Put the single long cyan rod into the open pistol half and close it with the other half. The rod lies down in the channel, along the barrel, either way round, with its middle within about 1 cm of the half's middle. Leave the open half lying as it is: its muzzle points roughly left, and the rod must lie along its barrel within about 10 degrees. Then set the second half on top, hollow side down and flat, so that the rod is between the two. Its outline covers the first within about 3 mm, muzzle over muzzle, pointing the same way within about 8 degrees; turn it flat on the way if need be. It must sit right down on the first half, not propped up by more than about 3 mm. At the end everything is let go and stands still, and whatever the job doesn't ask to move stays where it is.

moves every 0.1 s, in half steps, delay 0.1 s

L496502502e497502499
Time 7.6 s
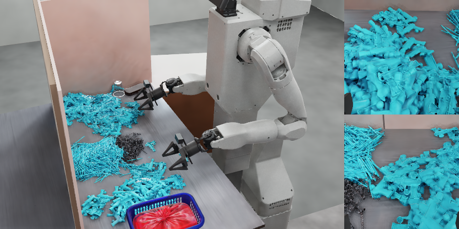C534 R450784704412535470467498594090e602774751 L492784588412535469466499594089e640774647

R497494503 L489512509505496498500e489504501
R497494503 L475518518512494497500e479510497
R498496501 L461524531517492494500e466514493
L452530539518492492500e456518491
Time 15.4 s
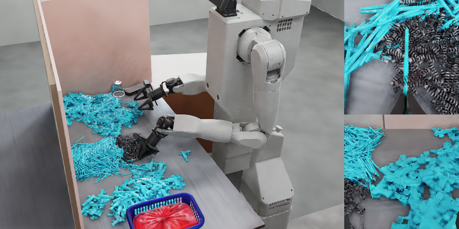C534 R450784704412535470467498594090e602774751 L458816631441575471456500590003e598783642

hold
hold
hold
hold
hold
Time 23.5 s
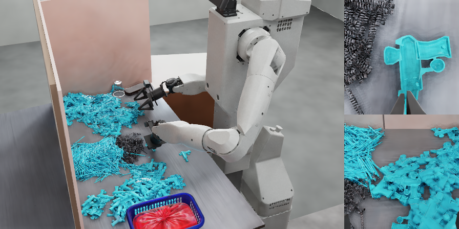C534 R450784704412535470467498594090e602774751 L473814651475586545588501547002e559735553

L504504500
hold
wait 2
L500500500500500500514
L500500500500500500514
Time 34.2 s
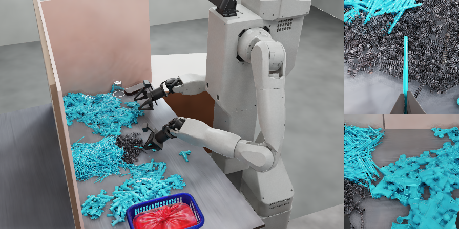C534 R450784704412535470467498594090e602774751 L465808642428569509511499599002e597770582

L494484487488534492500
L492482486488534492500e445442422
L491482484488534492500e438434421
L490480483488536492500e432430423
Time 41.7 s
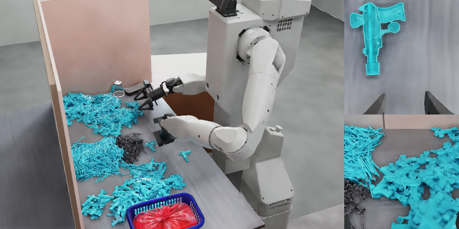C534 R450784704412535470467498594090e602774751 L488807647481590539590500544032e566728546

L563494474500510500500
L560494468498508501500e564490477
L563494469500508500500e571492478
L567500474502508499500
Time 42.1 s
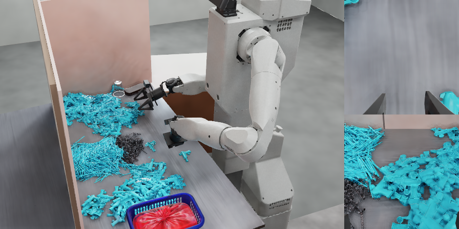C534 R450784704412535470467498594090e602774751 L499805642483590540593501537032e575724541

L573514478500506496500
L552510479
L538506483500502500500e550504495
L528504485e548508498
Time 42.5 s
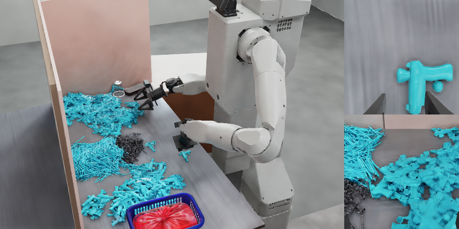C534 R450784704412535470467498594090e602774751 L511807638486590541594500534032e585722538

L533508490
L537512494
L522506495
L505504498
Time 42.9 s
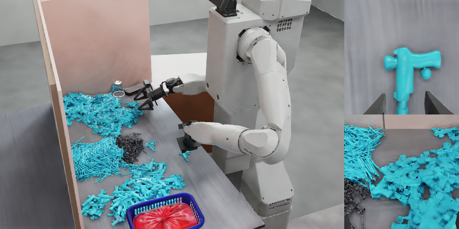C534 R450784704412535470467498594090e602774751 L516808636486590541594499534032e592723538

L501506502e511514506
L501508502e512516508
L506514504
L512516503
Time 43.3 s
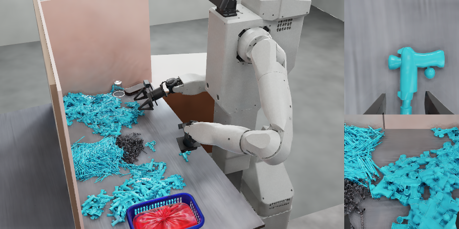C534 R450784704412535470467498594090e602774751 L515808636484590541594501534032e593724538

L503510501
L499506503
L498506501
L501506502
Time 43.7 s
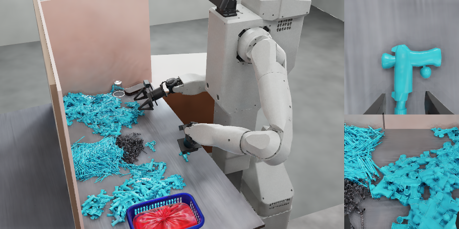C534 R450784704412535470467498594090e602774751 L516809636485590541594500534032e594724539

L501506502
L501506502
hold
hold
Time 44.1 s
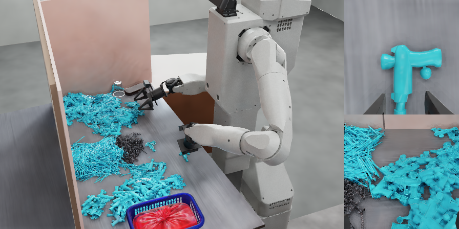C534 R450784704412535470467498594090e602774751 L516810636486590541594500534032e593725539

hold
L501508502501502502500
L499512503
L498516501
L496514502
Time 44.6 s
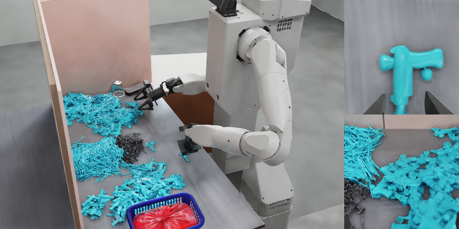C534 R450784704412535470467498594090e602774751 L516812636485590542594500533032e593725539

L497514503
L499516503
L499516503
L498516501e508516507
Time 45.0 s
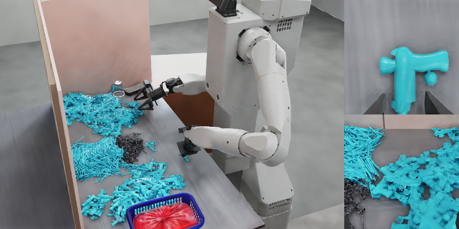C534 R450784704412535470467498594090e602774751 L515814637485590542594500533032e593727540

L498512501e508514507
L505510502
L508508503
L501506502
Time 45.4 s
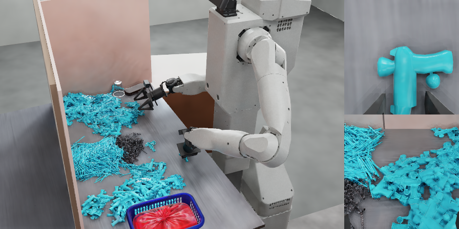C534 R450784704412535470467498594090e602774751 L515817637485590541594501533033e593729541

L498504501
L500500500
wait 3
L500500500500500500495
L500500500500500500495
L500500500500500500492
L500500500500500500492
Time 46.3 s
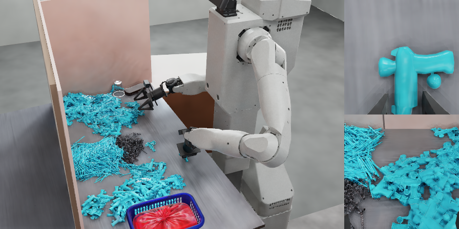C534 R450784704412535470467498594090e602774751 L515817637485590541594501533027e593729541

L500500500500500500492
L500500500500500500492
L503500501500500500492
L502500499500500500493
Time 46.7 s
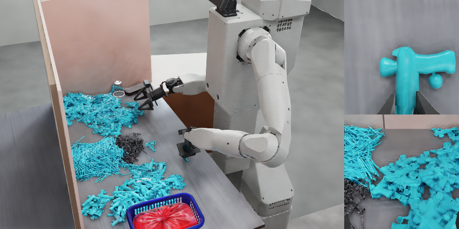C534 R450784704412535470467498594090e602774751 L515817637485590541594501533017e593729541

L500500500500500500495
L500500500500500500495
L502500499500500500506
hold
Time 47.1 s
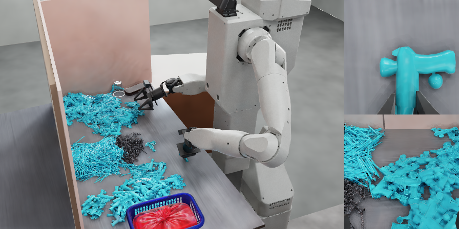C534 R450784704412535470467498594090e602774751 L515817637485590541594501533017e593729541

hold
hold
L483466506
L466432511500498500500
L439440517500494500500
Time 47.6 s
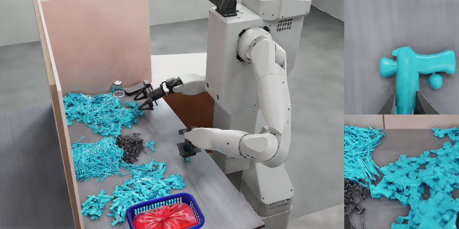C534 R450784704412535470467498594090e602774751 L515815637487590541594499533017e592729541

L413462517500490504500
L424490521501490502500
L432496524502490499500
L429494523500490500500
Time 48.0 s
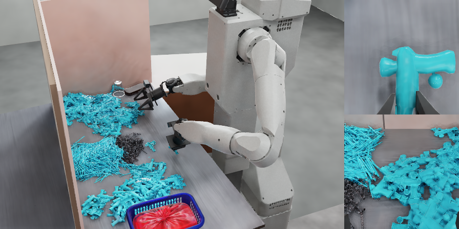C534 R450784704412535470467498594090e602774751 L501808640483590540592500538017e584731543

L426492521499490503500
L425490523501490502500e437510522
L425490523502488499500e436506523
L422488518499490503500
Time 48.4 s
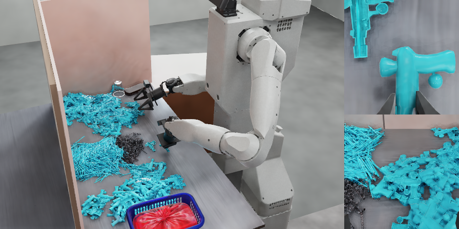C534 R450784704412535470467498594090e602774751 L489808645481590540589499545017e575736548

L427490518500492504500
L446498520
L457502517500496500500e455498516
L465502514500496500500e458490510
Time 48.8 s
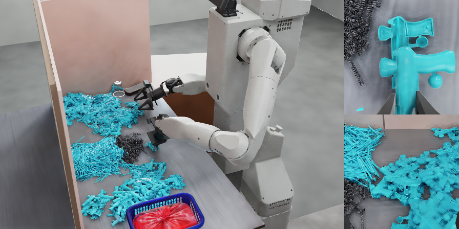C534 R450784704412535470467498594090e602774751 L477807648478590538587500549017e566738553

L465494509
L465492505499496503500
L477494502
L491500504e481484498
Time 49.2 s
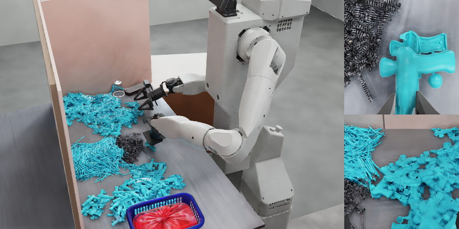C534 R450784704412535470467498594090e602774751 L472808650477590538586500551017e560737554

L495504504e480480494
L492502501
L483494501
L490498502
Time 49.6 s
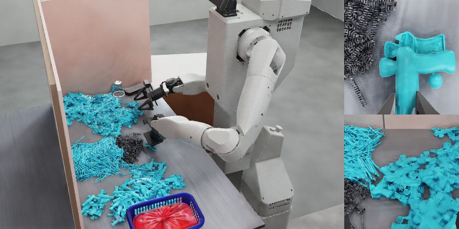C534 R450784704412535470467498594090e602774751 L473810651479590538586499551017e558735554

L495500502e488488499
L495502502e486486498
L494498501
L487494501
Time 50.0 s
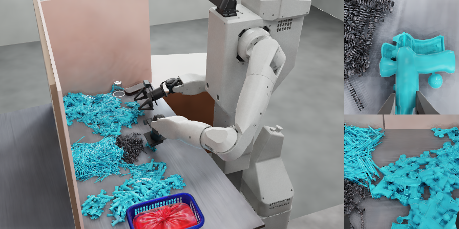C534 R450784704412535470467498594090e602774751 L474811651479590537586499551017e557734554

L490496502
L492496501
L494496501
L496496500
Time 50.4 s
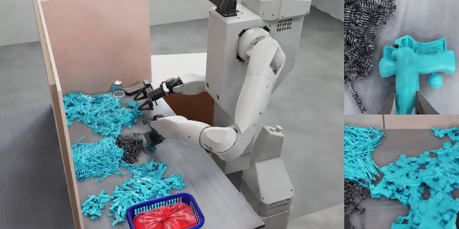C534 R450784704412535470467498594090e602774751 L473811652478590537586500551017e556734554

L496496500
L496496500
L496498500
hold
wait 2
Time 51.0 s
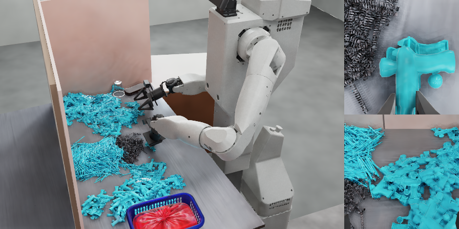C534 R450784704412535470467498594090e602774751 L472811652478590537586500551017e556734555

hold
L499502503
L499506507
L500508509
L501508508
L502508505
L504510505
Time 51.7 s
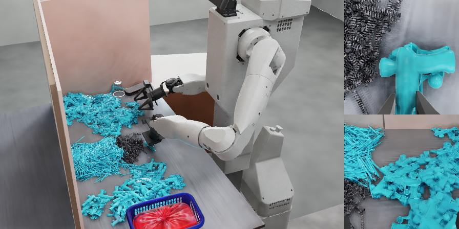C534 R450784704412535470467498594090e602774751 L471811653477590537586501551017e555734555

L503508503
L503506503e495494498
L503504501e495494498
L504504500
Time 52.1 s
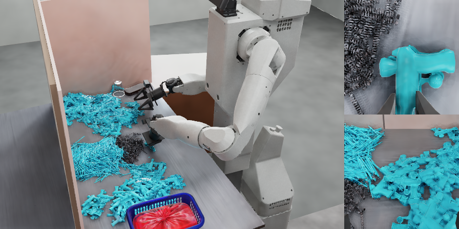C534 R450784704412535470467498594090e602774751 L472813654477590538586500552017e555735556

hold
hold
hold
hold
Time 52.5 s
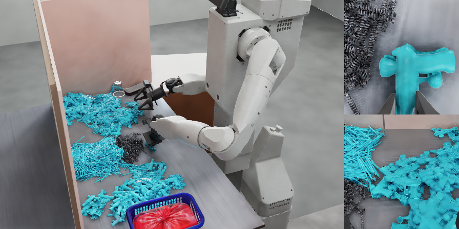C534 R450784704412535470467498594090e602774751 L472813654477590538586500552017e554734556

L500502500
L498504501
L497506503
L498506505
L501506506
L500506504
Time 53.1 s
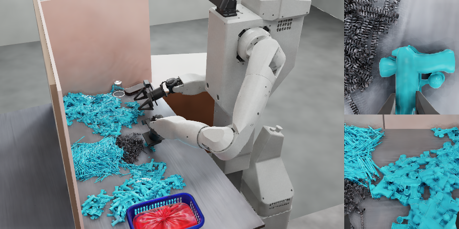C534 R450784704412535470467498594090e602774751 L471813654477590538586500552017e554735556

L501504502
hold
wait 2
L505504502
L508504503
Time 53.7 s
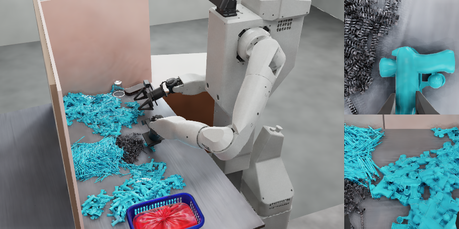C534 R450784704412535470467498594090e602774751 L471813654477590538585500552017e554735556

L508504503
L505504502
L502502504
L501504502
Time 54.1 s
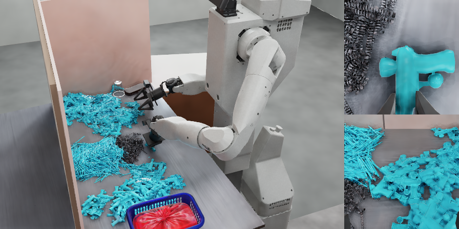C534 R450784704412535470467498594090e602774751 L472815654477590538585500552017e554735556

hold
hold
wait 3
L501500502500500500514
L500500500500500500514
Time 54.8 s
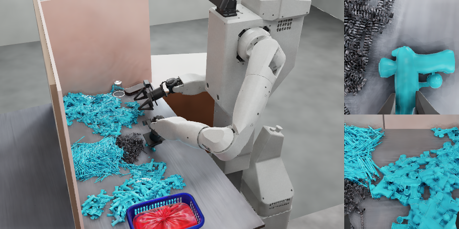C534 R450784704412535470467498594090e602774751 L472815655477590538586500552018e554736557

L500500500500500500511
hold
hold
hold
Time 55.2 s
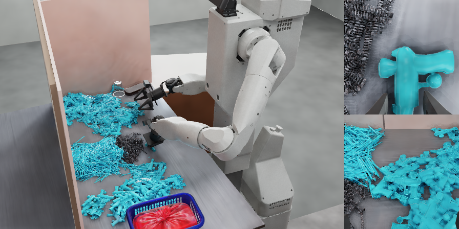C534 R450784704412535470467498594090e602774751 L472815655477590538586500552030e554735556

hold
L500484500
L500472500
L506456493
L506444484
L506442469
L510448465
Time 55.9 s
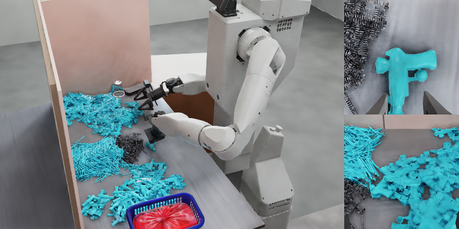C534 R450784704412535470467498594090e602774751 L474807655477590538586500551030e555733554

L509470476
L506490489e501482488
Le494488496
hold
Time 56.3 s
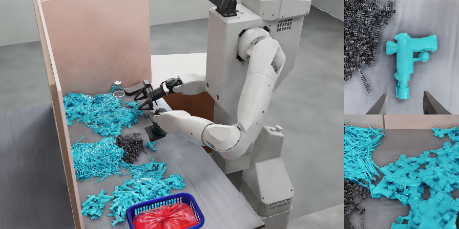C534 R450784704412535470467498594090e602774751 L476802650477590537586500551030e558729550

L496496500
L496496502
hold
hold
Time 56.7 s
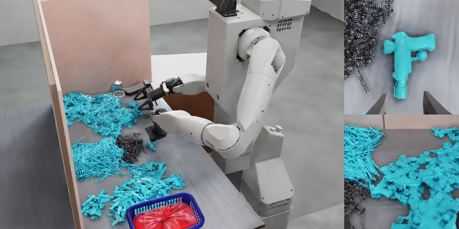C534 R450784704412535470467498594090e602774751 L476802651478590537586500551030e557728550

hold
hold
hold
hold
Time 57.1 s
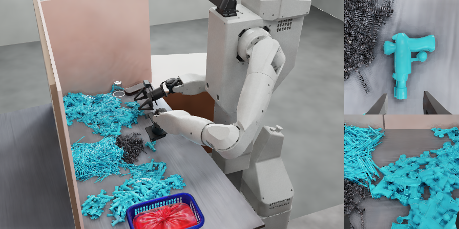C534 R450784704412535470467498594090e602774751 L476802651477590538586500551030e557728550

hold
hold
hold
hold
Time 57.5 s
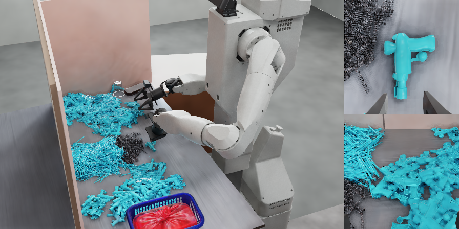C534 R450784704412535470467498594090e602774751 L475802651477590538586500551030e557728550

hold
hold
hold
hold
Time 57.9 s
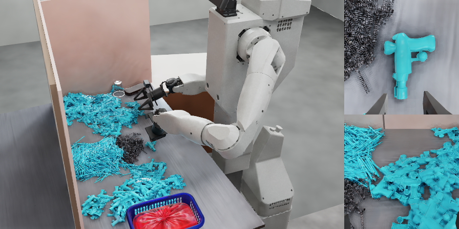C534 R450784704412535470467498594090e602774751 L475802651477590538586500551030e557728550

done
